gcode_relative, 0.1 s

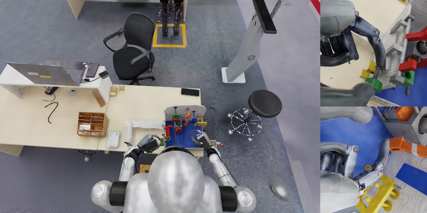R 388 -149 165, 17 93 -33, 98 -15 10, 32, tips 46 122 106, 42 162 117, 15 109 55, -1 115 59, -24 114 57. L 300 73 246, -1 -83 -56, -100 3 -3, 26, tips 41 -121 90, 44 -144 128, 17 -105 64, 1 -110 63, -23 -110 63. Camera -19 39 1316, 47 3 -88, 4 -100 -1

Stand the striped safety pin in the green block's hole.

T1 G91 G1 X8.1 Y-55.3 Z-5.7 A-7.8 B-1.1 C-1.5 S29.6
T2 G91 G1 X0.0 Y0.0 Z0.0 A0.0 B0.0 C0.0 S30.2
